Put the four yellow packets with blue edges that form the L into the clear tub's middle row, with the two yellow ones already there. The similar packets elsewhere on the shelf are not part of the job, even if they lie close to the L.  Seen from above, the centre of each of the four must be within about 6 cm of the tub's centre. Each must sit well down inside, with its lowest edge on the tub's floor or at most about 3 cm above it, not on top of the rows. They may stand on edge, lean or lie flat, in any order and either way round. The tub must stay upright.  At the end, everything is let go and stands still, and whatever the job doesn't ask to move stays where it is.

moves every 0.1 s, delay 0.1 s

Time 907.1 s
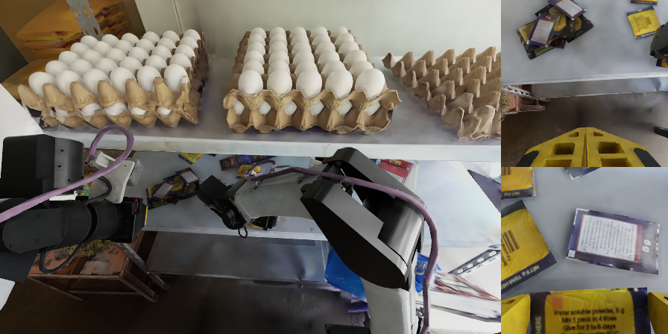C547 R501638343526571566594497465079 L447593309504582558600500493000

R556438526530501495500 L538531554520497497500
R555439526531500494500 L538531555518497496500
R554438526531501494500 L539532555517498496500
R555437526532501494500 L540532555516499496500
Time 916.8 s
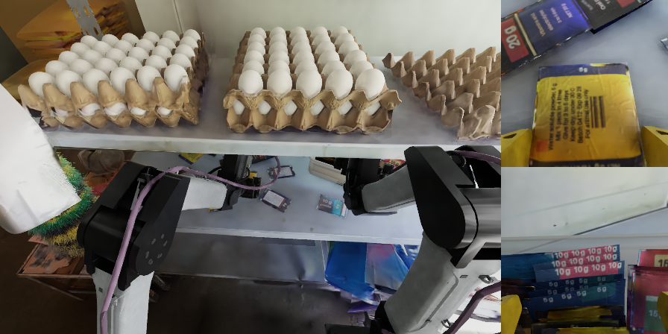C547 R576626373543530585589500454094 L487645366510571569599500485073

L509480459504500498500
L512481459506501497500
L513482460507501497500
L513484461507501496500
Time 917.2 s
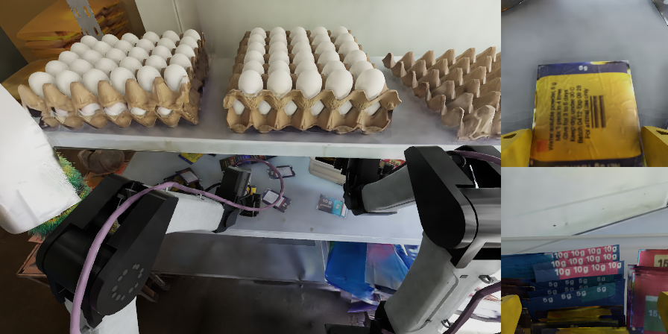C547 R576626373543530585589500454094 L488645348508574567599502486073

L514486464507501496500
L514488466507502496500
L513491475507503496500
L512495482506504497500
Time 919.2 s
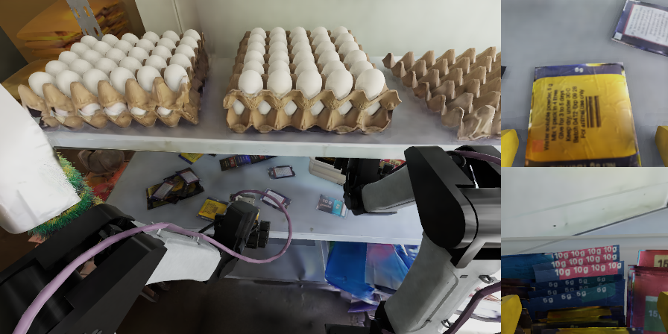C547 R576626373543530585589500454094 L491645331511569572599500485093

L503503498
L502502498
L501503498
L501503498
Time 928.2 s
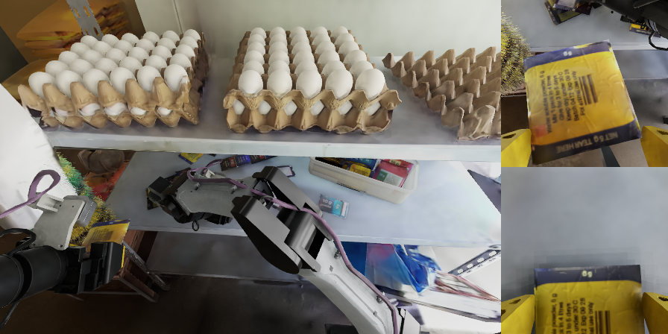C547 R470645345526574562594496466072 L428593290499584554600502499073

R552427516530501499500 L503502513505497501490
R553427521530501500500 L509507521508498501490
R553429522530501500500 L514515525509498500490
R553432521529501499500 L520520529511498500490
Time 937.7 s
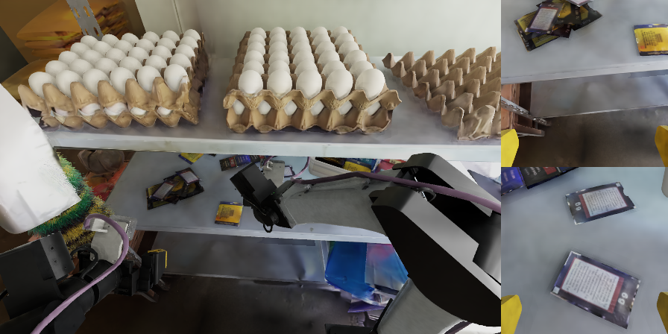C547 R500633346505570571600501491094 L436613298507569572600500490093

R442510474480492499500 L502493499
R444509475482492499500 L503494499
R446508478484493500500 L502496500
R463512488489498500500
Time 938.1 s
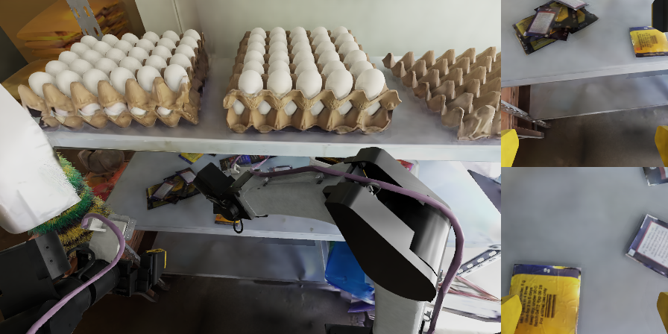C547 R479635340497580559600503501094 L437611297508568573599500488093

R477517498492503500500
R493519503494506499500
R499517505496506498500
R500508503498504498500
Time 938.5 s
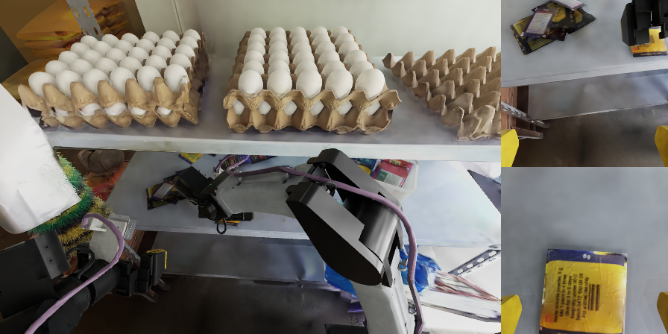C547 R473642340499584554600503498094 L437611297509568572599500488093

R500500502
R500496502
R500496502
R500495502
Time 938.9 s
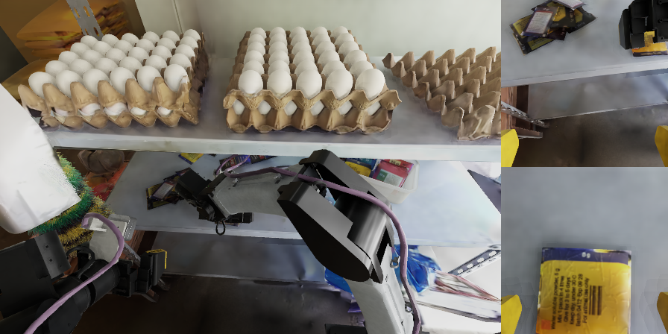C547 R473643340500585553600503496094 L437611297509568572599500488093

R500496502
R501497501
R502500500
R503501500
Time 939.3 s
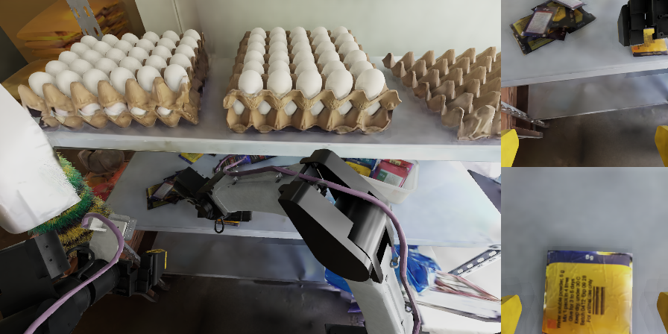C547 R473642341500585553600503496094 L437611297509568572599500488093

hold
hold
R500499502
R500498502
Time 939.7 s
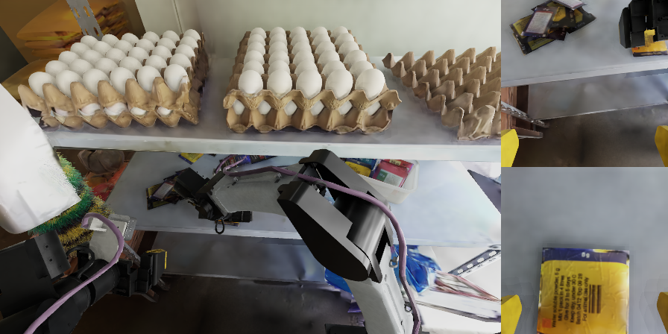C547 R473642341501585553600502496094 L437611297509568572599500488093

R500499502
hold
hold
hold
R500502505
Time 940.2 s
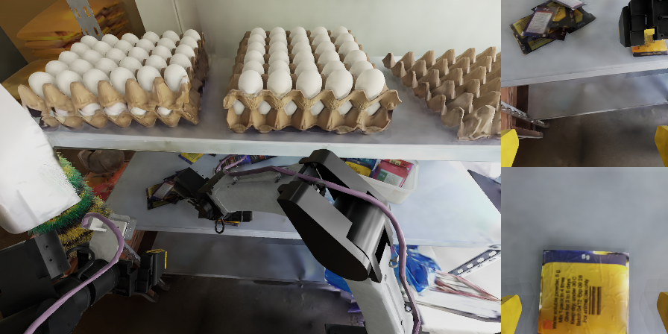C547 R473642341501585553600502496094 L437611297509568572599500488093

R499503509
R500507513500502501500
R501509515500504501500
R500510513499504501500
R500511511499504502500
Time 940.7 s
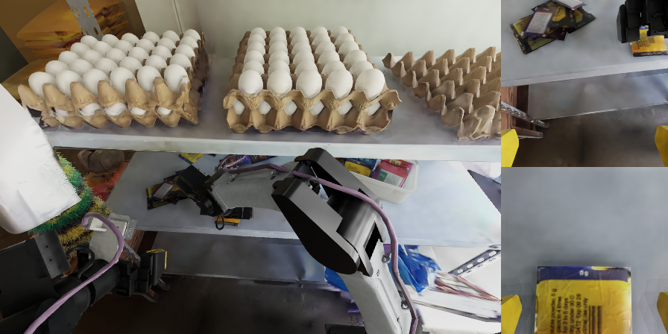C547 R474645345503585553600501492094 L437611297509568572599500488093

R500510507499504502500
R500510504499504502500
R498507503
R498506501499501501500
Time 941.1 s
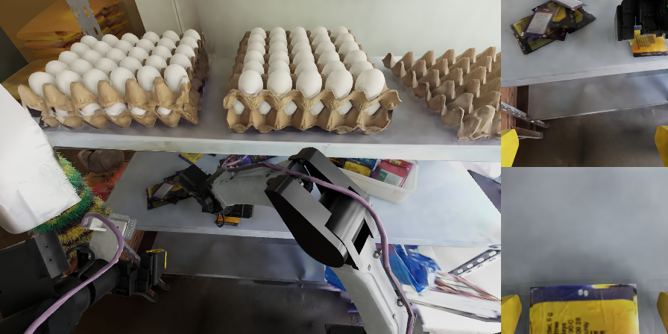C547 R474647348504585553599502489094 L437611297509568572599500488093

R500506500499500500495
R500506499499500500495
R501506498499500500492
R502506498498500500492
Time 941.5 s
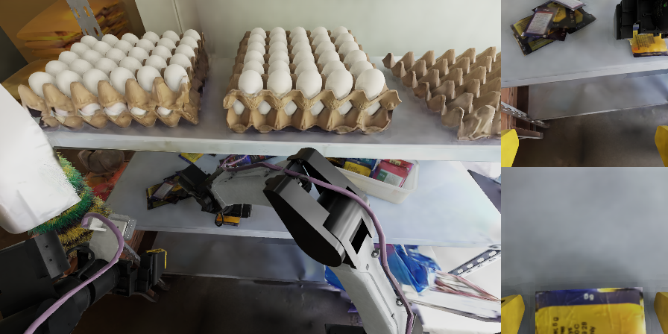C547 R473647348504585553599503488087 L437611297509568572599500488093

R502505498498500499492
R502505497498500499492
R502505497498500499492
R502505497498499499492
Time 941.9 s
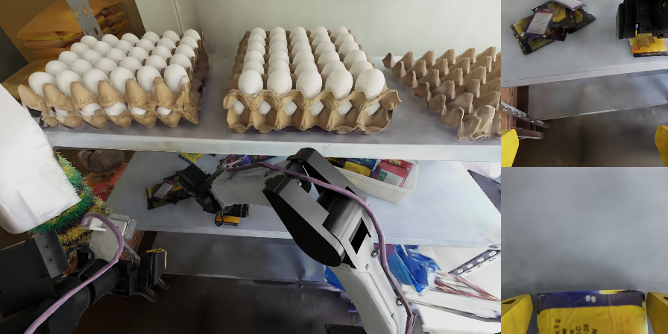C547 R473647348504584554599503488075 L437611297509568573599500488093

R502505497498499499492
R501505497498499500492
R501504497498499500495
R501504497498499500495
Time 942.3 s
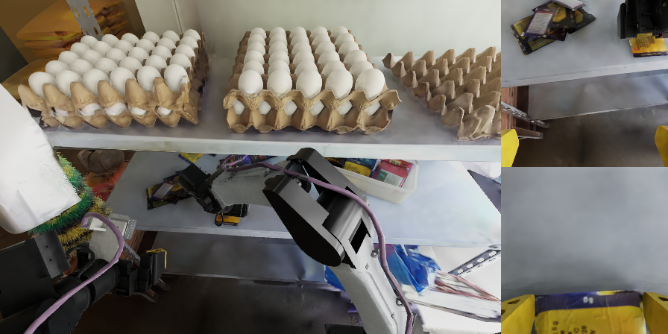C547 R473647349504584554599503488072 L437611297509568572599500488093

R501505497498499500506
R501504497
R501504497
R502499496499498499500
R503493496500497498500
R503485498505498497500
R504478499509499497500
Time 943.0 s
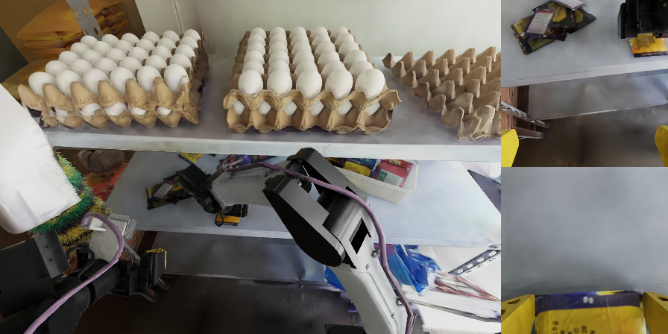C547 R473647349503584554599503489072 L437611297509568572599500488093

R503467500514501497500
R503456503520503497500
R509447506524504497500
R515441510527504499500
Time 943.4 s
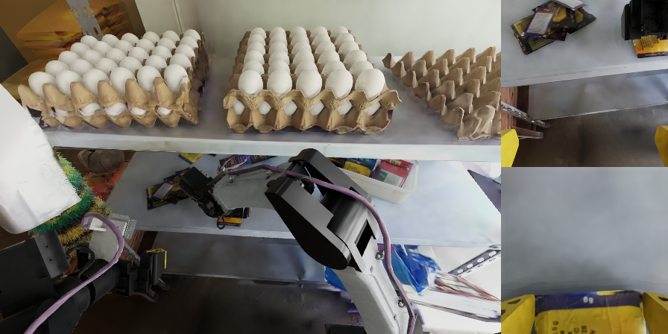C547 R476646347508580559599499489072 L437611297509568572599500488093

R531435514530506500500
R541428519533507502500
R548426521535508502500
R553426525535509502500
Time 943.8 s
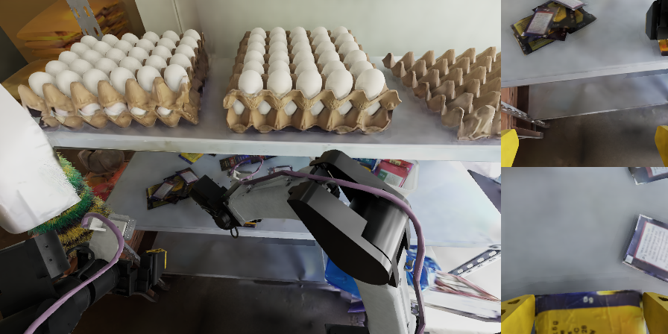C547 R490640345513569571599495486072 L437611297509568572599500488093

R554428526535509501500
R554429524534508501500
R555429523534508500500
R556429523533508500500
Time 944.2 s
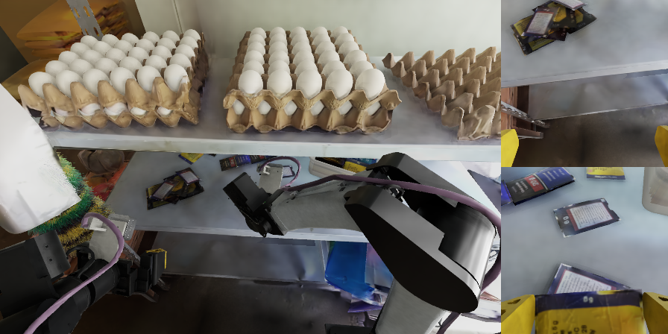C547 R511632349521552583598494479072 L437611297509568572599500488093

R558430524533508500500
R559431523532508500500
R561432522531508499500
R560433522531507499500
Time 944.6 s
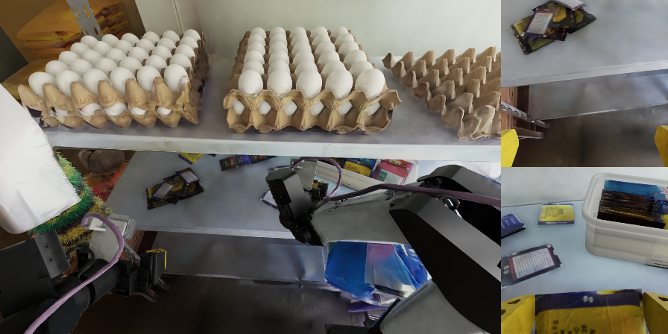C547 R534625354531536588595492470072 L437611297509568572599500488093

R560436523529506499500
R561439522528505498500
R556444520525505498500
R551451518523505498500
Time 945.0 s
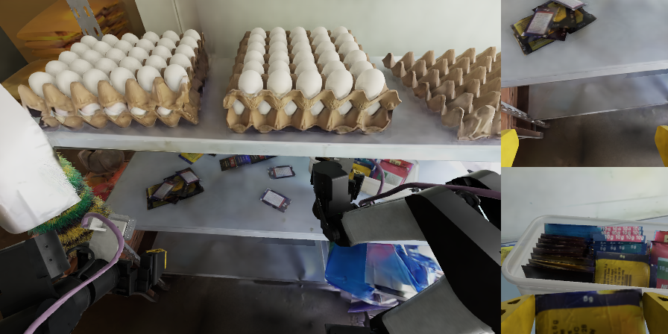C547 R558618359542522588591494459072 L437611297509568572599500488093

R536461514518504498500
R527469510514504499500
R512469507513502499500
R503468506513501500500
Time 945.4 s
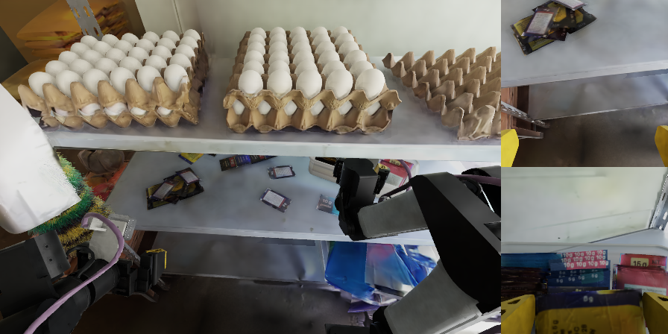C547 R569617361547517587588493453072 L437611297509568572599500488093

R499468506512500500500
R499469505512500501500
R499469505512501501500
R499469505512501501500
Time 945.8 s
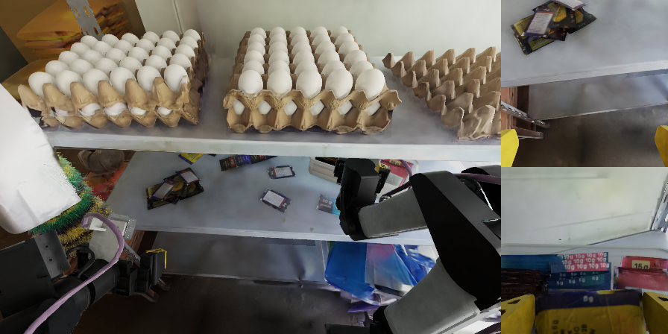C547 R569617362546516587589494455072 L437611297509568572599500488093

R500471504511501501500
R500473504510501500500
R500478502508501500500
R500486501505501500500
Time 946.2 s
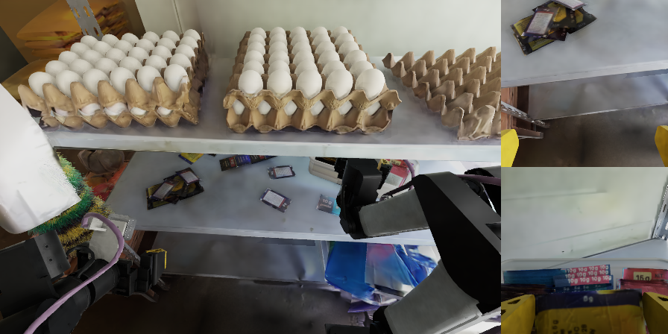C547 R569611363546509588589498454072 L437611297509568572599500488093

R501496499
hold
R501503500
R500503500
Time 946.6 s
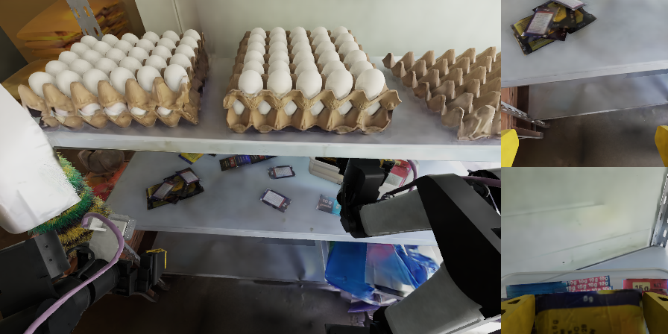C547 R569609363547507588588500453072 L437611297509568572599500488093

R500503500
R500503500
R500503500
R500503500
R499503500
R500503500
R500502500
R502503507
R504503513498498500500
R509502523
R514503528499498500500
R513512527
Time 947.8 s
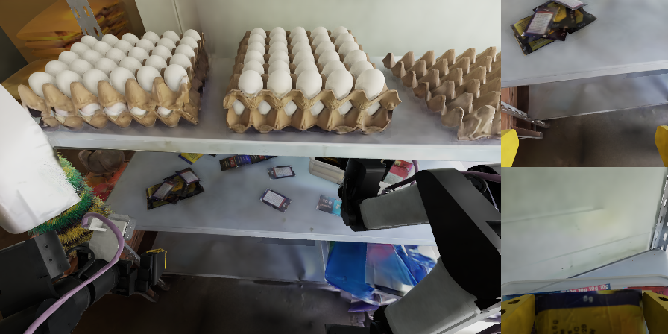C547 R573607368548505587588500452072 L437611297509568572599500488093

R510520523498498500500
R505528516495498502500
R503528511494498503500
R501525507493498505500
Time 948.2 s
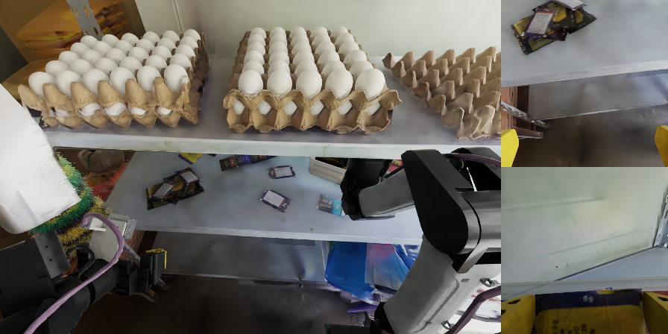C547 R576614373548510587587498452072 L437611297509568572599500488093

R501527505492498506500
R501527504491499507500
R500527503491499507500
R500526501492499506500
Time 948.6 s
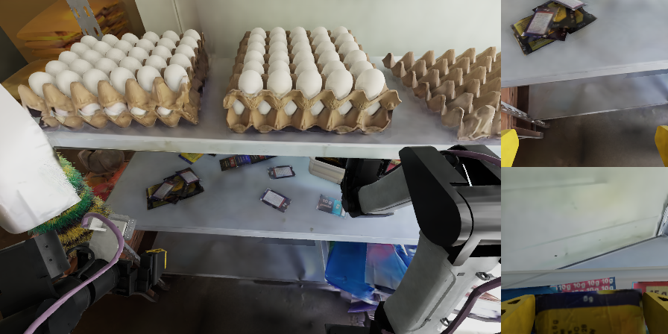C547 R576619375548517586588498452072 L437611297509568572599500488093

R499525500492499506500
R500523501493499506500
R500519501494499505500
R500514502496499504500
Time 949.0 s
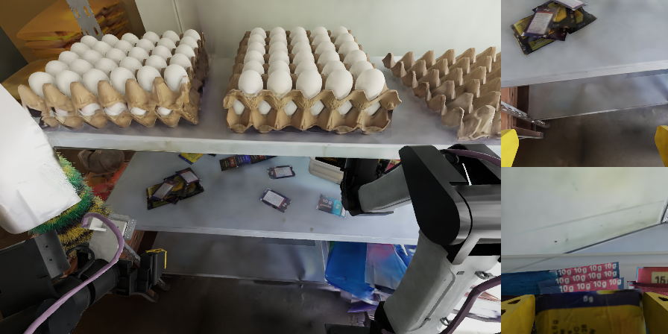C547 R576622375546523585588498453072 L437611297509568572599500488093

R500512501497499503500
R500510501498499503523
R500509501499499503523
R500508501499500503513
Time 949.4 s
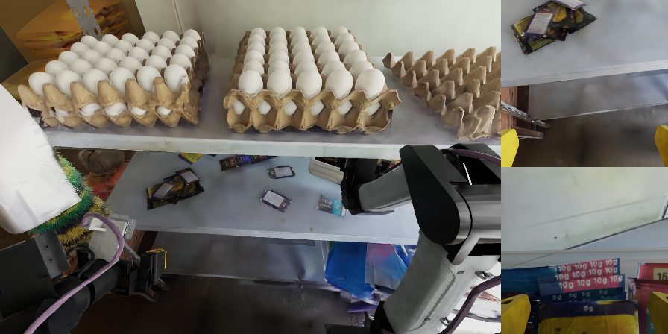C547 R576623375546525585588498453094 L437611297509568572599500488093

R500507501
R500504501
hold
hold
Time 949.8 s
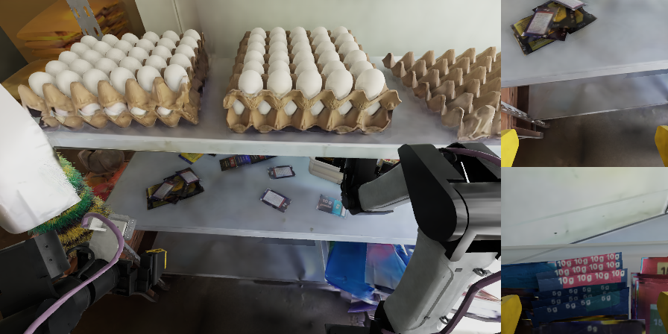C547 R576625375545527585588500453094 L437611297509568572599500488093

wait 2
R497498493
R495496487498501500500
R490495477
R488492468498502500500
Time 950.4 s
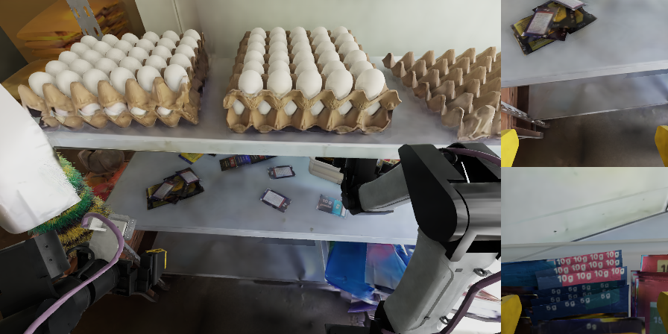C547 R576626373545529584588500453094 L437611297509568572599500488093

R481490458498502500500
R477492452497501501500
R478494449497501501500
R479496451497501500500
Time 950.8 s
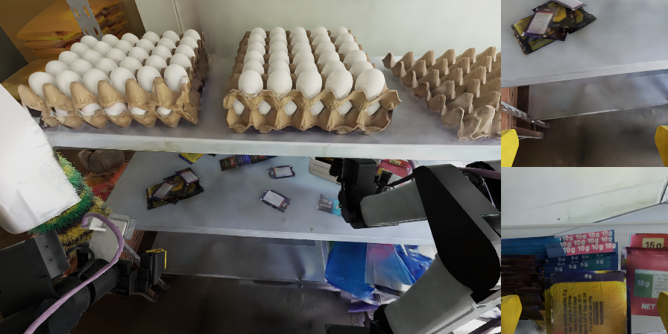C547 R568623361543531585589500455094 L437611297509568572599500488093

R484497462498501500500
R488497471499500500500
R495499481
R499501487
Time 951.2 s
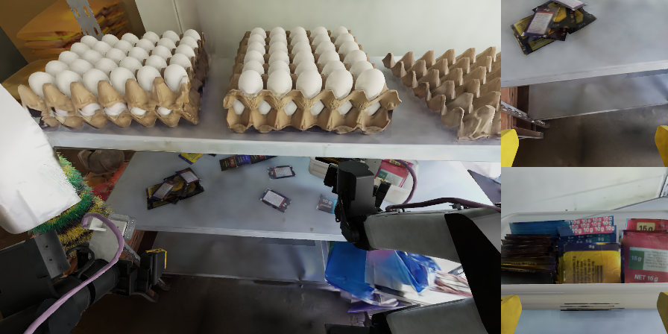C547 R563621353541532586590501457094 L437611297509568572599500488093

R501502490
R501501491
R501501492
R500500492
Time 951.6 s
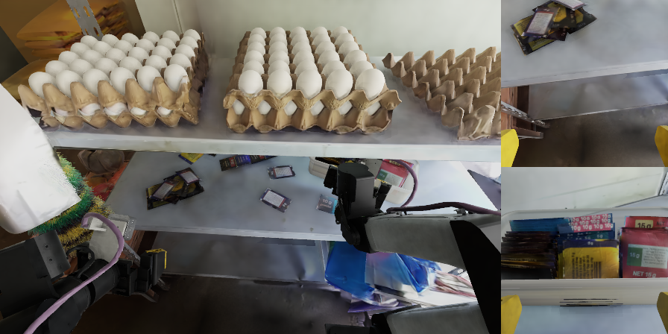C547 R563621352541532585590501456094 L437611297509568572599500488093

R500500493
R500498496
R501498498
hold
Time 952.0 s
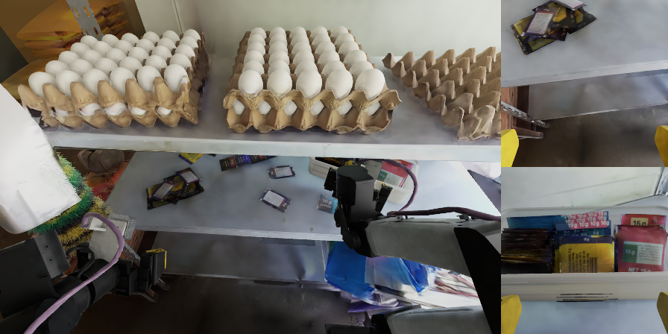C547 R563621350542532585589500455094 L437611297509568572599500488093

hold
hold
hold
hold
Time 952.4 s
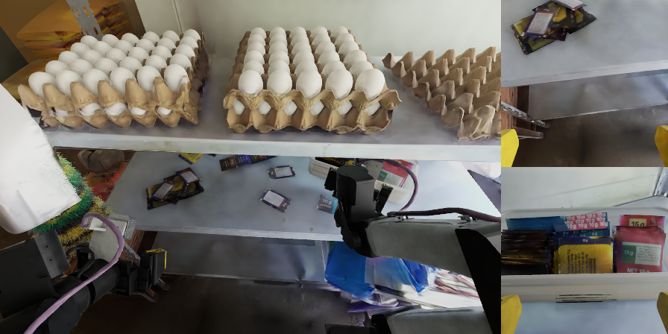C547 R563621350543532585589500455094 L437611297509568572599500488093

hold
hold
hold
hold
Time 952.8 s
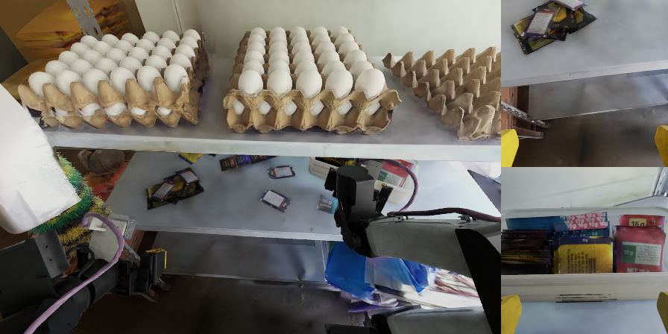C547 R563621350543532585589500455094 L437611297509568572599500488093

hold
hold
hold
hold
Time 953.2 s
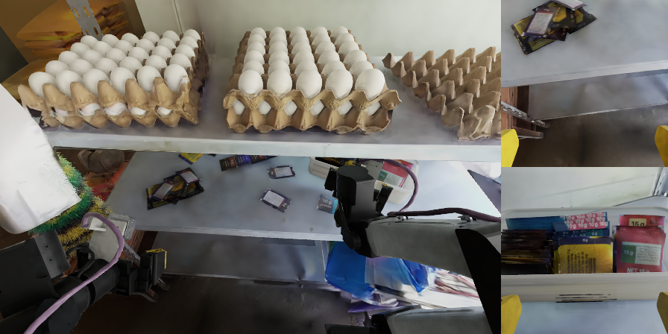C547 R563621350543532585589500455094 L437611297509568572599500488093

done
